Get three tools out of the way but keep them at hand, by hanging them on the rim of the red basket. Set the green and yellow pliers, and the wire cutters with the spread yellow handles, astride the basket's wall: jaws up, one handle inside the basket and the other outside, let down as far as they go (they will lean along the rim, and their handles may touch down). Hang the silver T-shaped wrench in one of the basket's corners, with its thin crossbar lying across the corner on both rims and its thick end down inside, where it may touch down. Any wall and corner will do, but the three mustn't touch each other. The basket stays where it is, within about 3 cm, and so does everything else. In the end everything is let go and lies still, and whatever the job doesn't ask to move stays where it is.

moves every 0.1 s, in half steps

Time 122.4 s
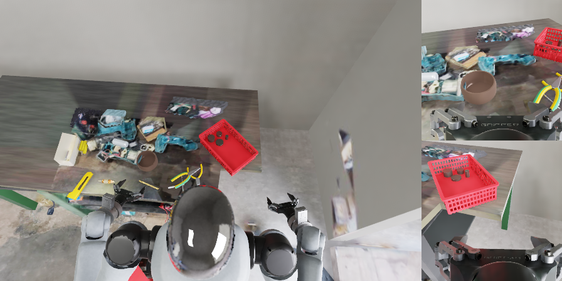C560 R588792347484560578598500520102e575749204 L417786359524556579595502470102e410742209

R472506513497486496494
R445510523495470493494
R453506520497474496495
R455510519495476495493e581486530
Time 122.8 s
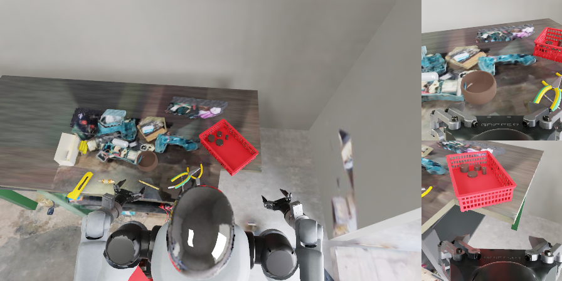C560 R580793351475563573594497535096e585749208 L417786359524556579595502470102e410742209

R443514523493470493494e603482545
R455508519497476494500
R455508519497476494493
R442512525493468493494
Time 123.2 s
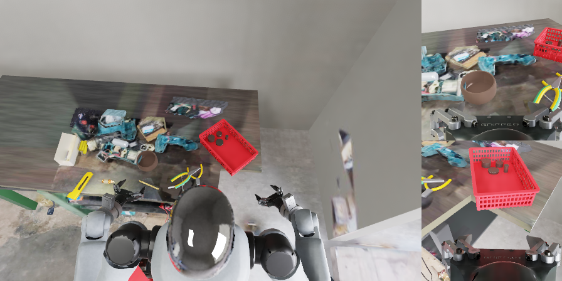C560 R569796355464567565585495552089e601746216 L417786359524556579595502470102e410742209

R455508521495474495495e581482560
R457508521497476494493e580476566
R443514521495470491494
R457508519497476494500
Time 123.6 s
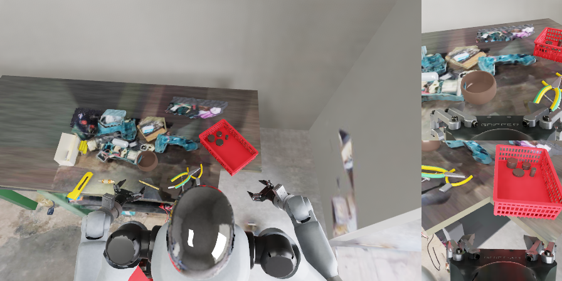C560 R559797359456571556574493567081e617743232 L417786359524556579595502470102e410742209

R457508519495476493493e564476587
R443512523493468493494e574468616
R461508519497476494495
R461510521495476493493
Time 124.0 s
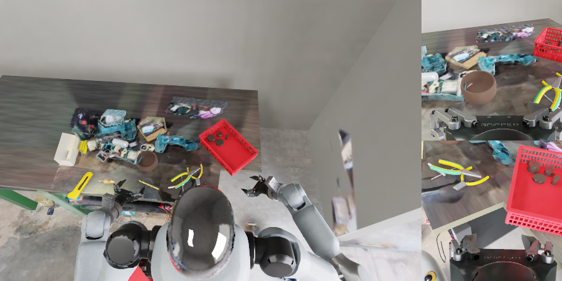C560 R550799363450574544560493580074e627740250 L417786359524556579595502470102e410742209

R443514523493468493494e530496617
R463506526497476494495e523490592
R463508524497478494493
R444510525495470491494
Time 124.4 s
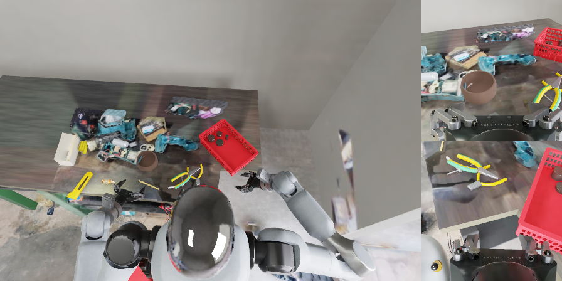C560 R541801367447579531543494590066e630741268 L417786359524556579595502470102e410742209

R455504525497478496500
R454504527497476496493
R444512525495468493494e475520606
R453504524497478496495e482510582
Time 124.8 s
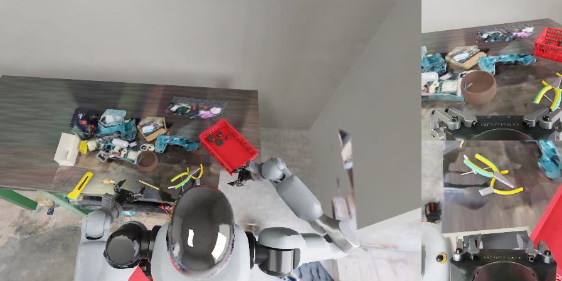C560 R531803370445581519526496596060e626747285 L417786359524556579595502470102e410742209

R459506525497478494493
R446512526495470491494
R453506524497478496500
R455506525497476496494
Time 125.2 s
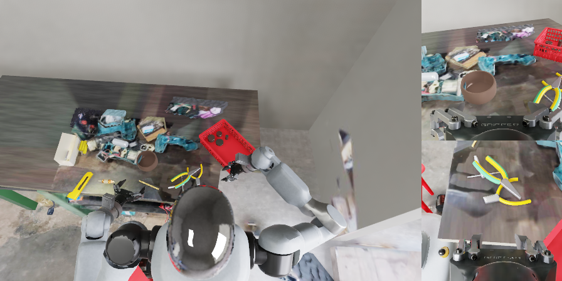C560 R522804375446584508510497599053e620749301 L417786359524556579595502470102e410742209

R446512526495468493495
R455506523497478496500
R457508525495478493494e460478580
R448512526493470491494e445468600
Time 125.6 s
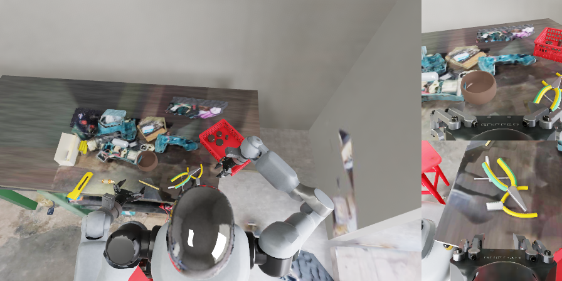C560 R512806379450586493489502599046e610747319 L417786359524556579595502470102e410742209

R455506523497476494500
R459510525497478494500
R450514526493470491500
R455506523495478495500e445458572
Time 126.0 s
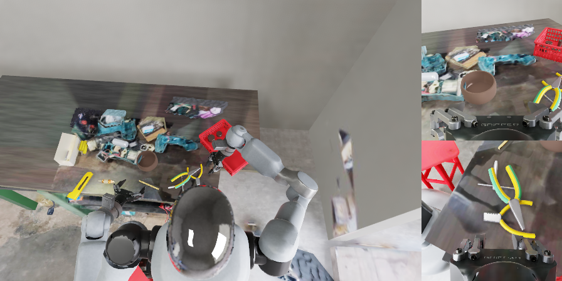C560 R501808383456588481470506595044e597743335 L417786359524556579595502470102e410742209

R461508523497480496500e449448566
R471514527497476492500
R457508521497476492500
R476506515499488496500
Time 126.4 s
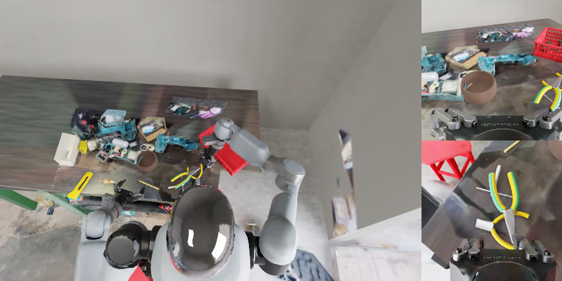C560 R494809387463589473456509589044e585735346 L417786359524556579595502470102e410742209

R482506512499492496500e468462530
R485506510497490496500e464454534
R482504516499488494500
R486504512499490496500
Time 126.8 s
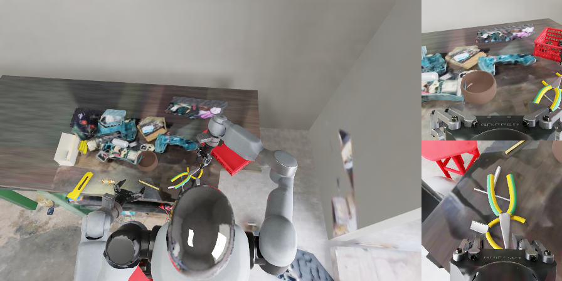C560 R491810389466589469451511586044e579730351 L417786359524556579595502470102e410742209

R487504508498492498500
R491504507500494498500e477466519
R491504507500494498500e477460519
R497504510500494496500
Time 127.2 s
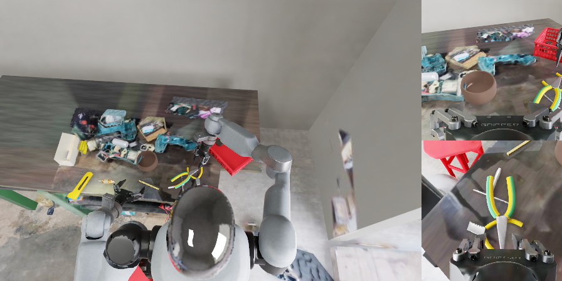C560 R488810390469589467446513583044e573725354 L417786359524556579595502470102e410742209

R491502507498494498500
R494502503
R498500504e491478509
Re497480506
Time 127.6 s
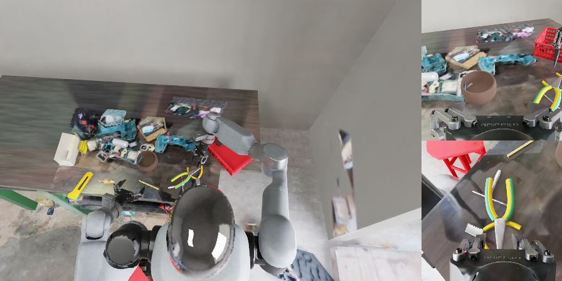C560 R486811391470589465445514582044e570723356 L417786359524556579595502470102e410742209

R506502503
hold
hold
hold
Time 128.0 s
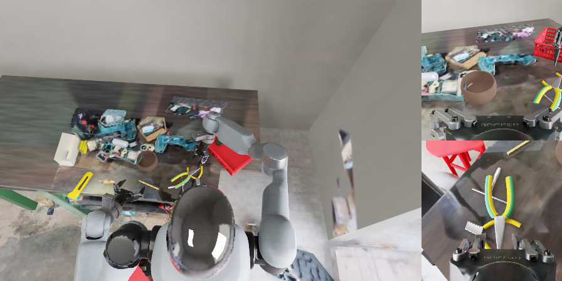C560 R487811391471589466445513582044e570722356 L417786359524556579595502470102e410742209

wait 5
R489520491502500498500
R480536483
R477542475500498496500
R484530482
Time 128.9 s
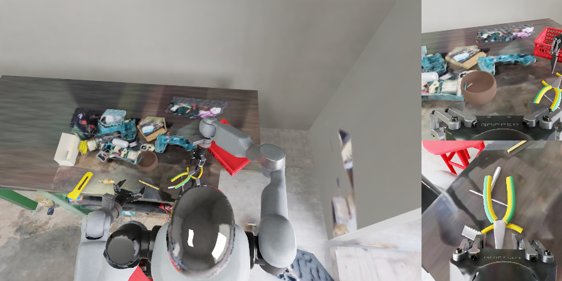C560 R483817388472590466445513582044e568724356 L417786359524556579595502470102e410742209

R491526491e490496503
R497526496e494494503
R502524498
R500518498
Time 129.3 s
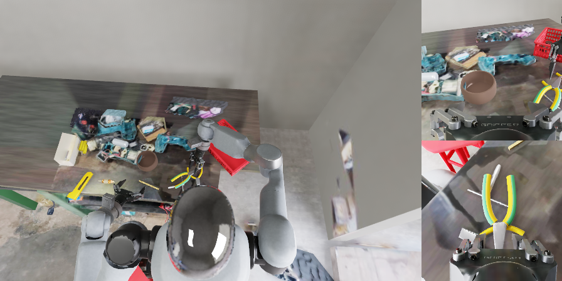C560 R482821387472590467445514582044e566724356 L417786359524556579595502470102e410742209

R498516498
R498514498
R498514498
R500514498
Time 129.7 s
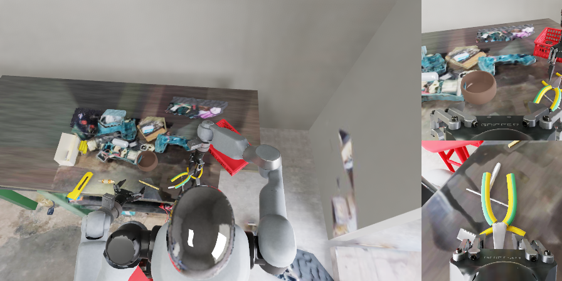C560 R482823386472590466445514582044e565726356 L417786359524556579595502470102e410742209

R500514498e496496501
R500508500500500500460e498492502
R502506500502500498460
R504504499500500498468
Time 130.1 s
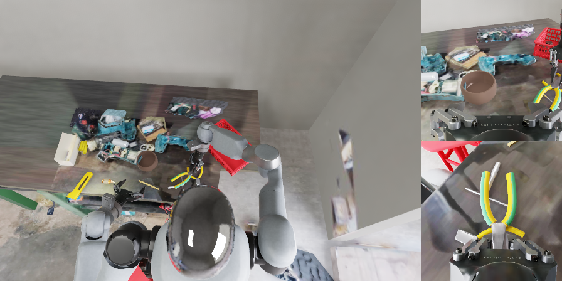C560 R481824386472590467445513582022e564725356 L417786359524556579595502470102e410742209

R502502498500500500479
R504502500500500500479
R504502500500500500479
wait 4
R502454500
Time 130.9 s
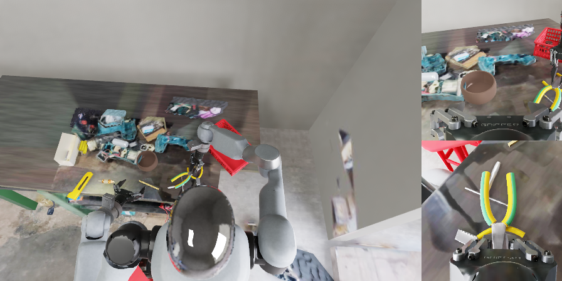C560 R482824386472590467445513582022e565725356 L417786359524556579595502470102e410742209

R502406502502498500490
R500390518510482501490
R505406525516468500490
R511434528518464500490
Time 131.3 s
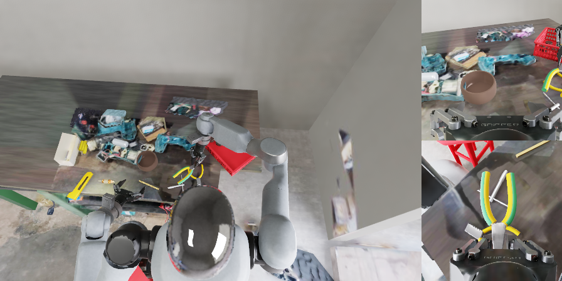C560 R485807390478593470434508575022e568714358 L417786359524556579595502470102e410742209

R513448528518462500490
R515460526518462498490
R513460526518464498490e489444507
R511462526518464498490e489444505
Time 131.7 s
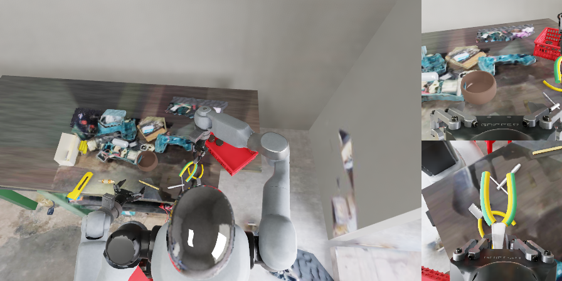C560 R489800394485596476418502558022e567706359 L417786359524556579595502470102e410742209

R515464528518464498490
R513468526518462498490
R513470528518462498490
R513470528518464498490
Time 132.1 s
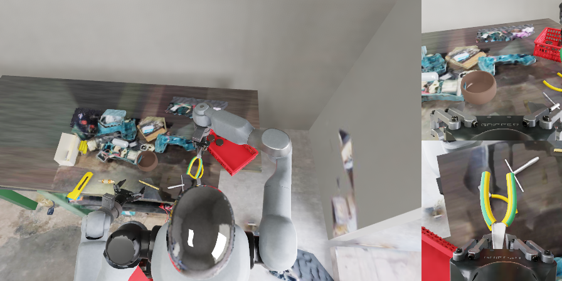C560 R493794401493599487405497531022e568697359 L417786359524556579595502470102e410742209

R515470526518464498490e504456497
R515470526516464498490e509456495
R517472528518464498490
R515474528518464500490
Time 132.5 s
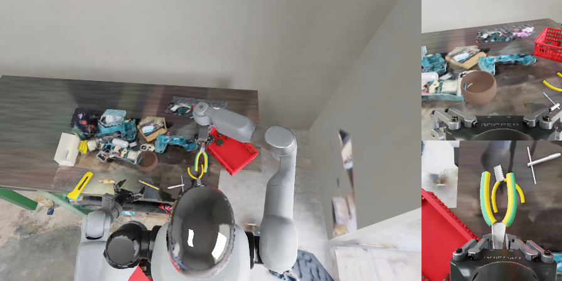C560 R497790407496600499400496505022e570691358 L417786359524556579595502470102e410742209

R515474524516464498490
R513474524516464498490
R513476524518464498490
R515480524518464500490
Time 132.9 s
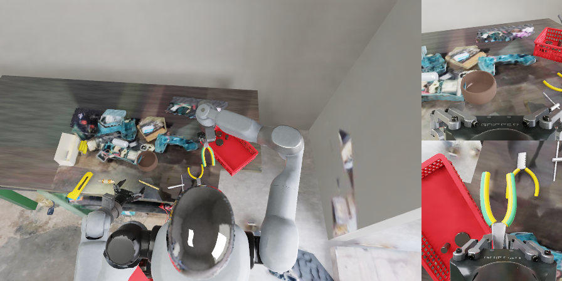C560 R501786413498600509402499482022e574688357 L417786359524556579595502470102e410742209

R511482522516464500490
R505486511508478499490
R501488508508480501490
R502488514510476501490
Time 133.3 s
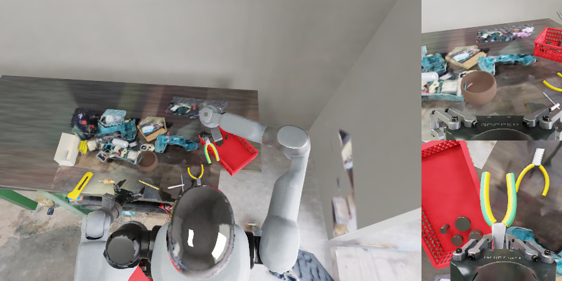C560 R503784416494598518408501461022e578684355 L417786359524556579595502470102e410742209

R514488516510478497490
R511490511509488495490e493464493
R503494504506490499490
R499494508506488501490
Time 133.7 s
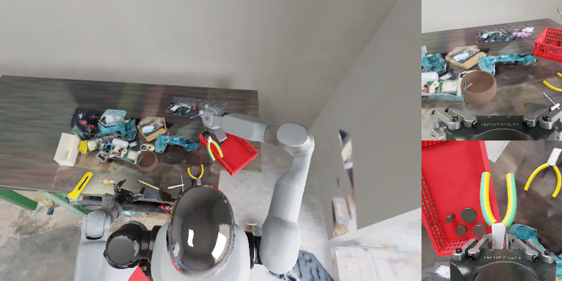C560 R506783419494597523412506452022e578676353 L417786359524556579595502470102e410742209

R501492508506488501490e499476494
R503492508506486499490e497474494
R503492508506486499490
R501494506504490499490
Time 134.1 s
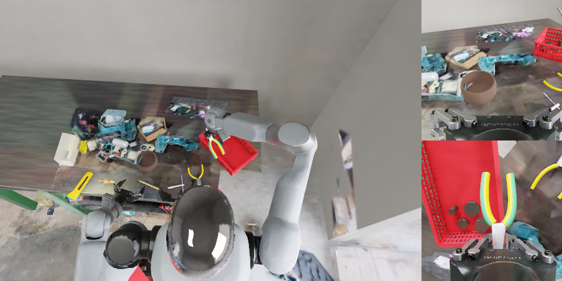C560 R507783421492596526417508445022e578673352 L417786359524556579595502470102e410742209

R500496502
R496496500e492482497
R494494499e492482497
R494494501
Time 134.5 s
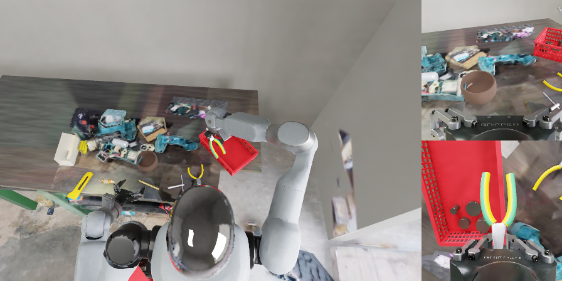C560 R507783421492596526418509444022e578672352 L417786359524556579595502470102e410742209

R494494499
R494496499
R494496499
R496496501
hold
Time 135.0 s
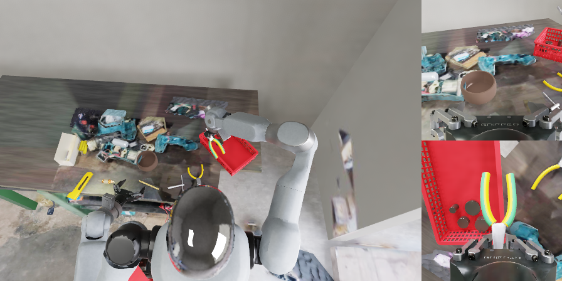C560 R507782421492596526418509444022e577672352 L417786359524556579595502470102e410742209

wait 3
R498528504500502498490
R493556507500504496490
R496576501499502494490
R500568500
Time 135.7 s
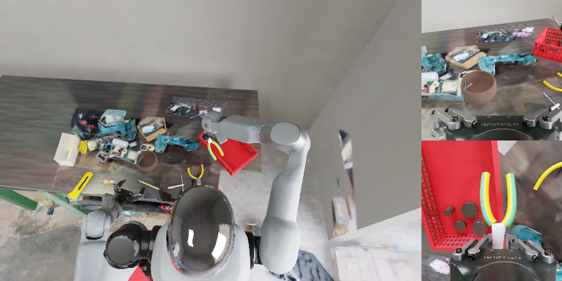C560 R505792422495596527417511445022e573677355 L417786359524556579595502470102e410742209

R502556500
R502532500
R502526498e485504504
R502526500e487504504
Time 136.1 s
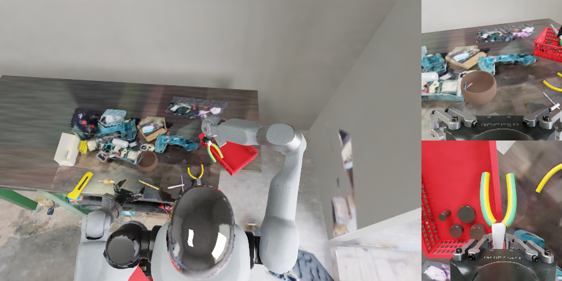C560 R505799422495596527417511445022e571680356 L417786359524556579595502470102e410742209

R504528499
R502524500
R502520500
R502518500
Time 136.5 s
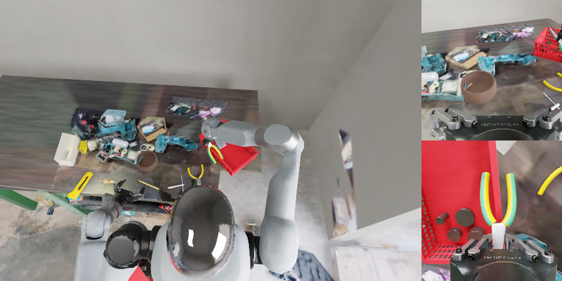C560 R505803422495596527417511445022e570682357 L417786359524556579595502470102e410742209

R502516498
R502516498
R502514498
R502514498
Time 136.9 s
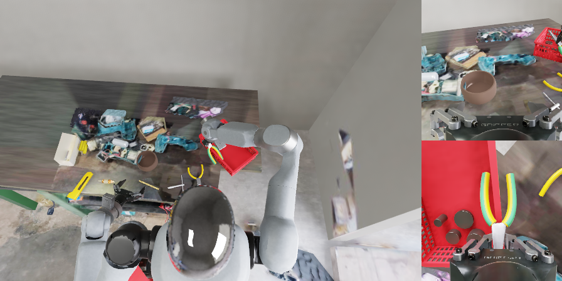C560 R505805422495596527417511445022e570684357 L417786359524556579595502470102e410742209

R500508500
R500506498
hold
hold
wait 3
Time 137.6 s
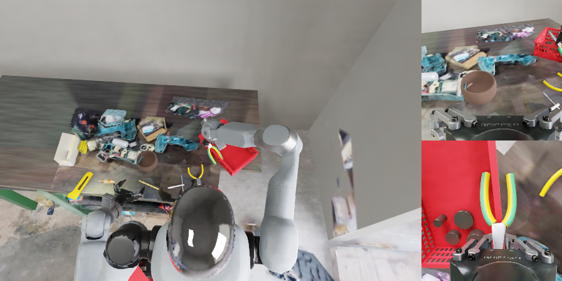C560 R505806422495596527417511445022e570684357 L417786359524556579595502470102e410742209

R500502498498500500521
R500502498498500500521
R500500500500502500518
R500500500500502500506
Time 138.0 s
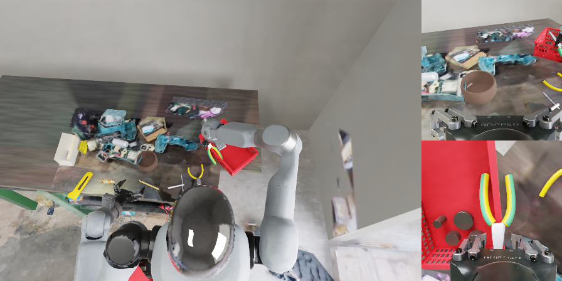C560 R506806422495596527417511445041e570684357 L417786359524556579595502470102e410742209

hold
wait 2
R501468494
R503434488502498500500
R503414490
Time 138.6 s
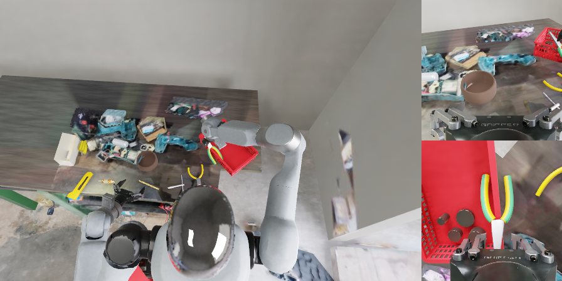C560 R505800421495596527417511445042e571680356 L417786359524556579595502470102e410742209

R504418486
R501450490
R502480498
R504500499
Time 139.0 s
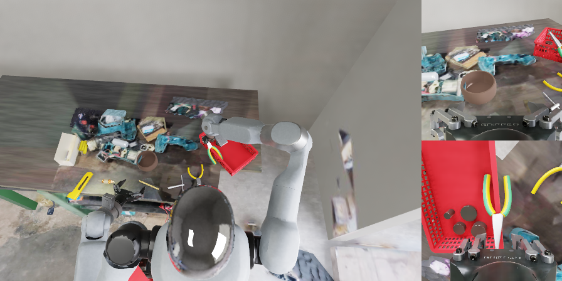C560 R506790419495596527417511445042e574673354 L417786359524556579595502470102e410742209

R504500500
R504500500
hold
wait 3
R482518484498512502500
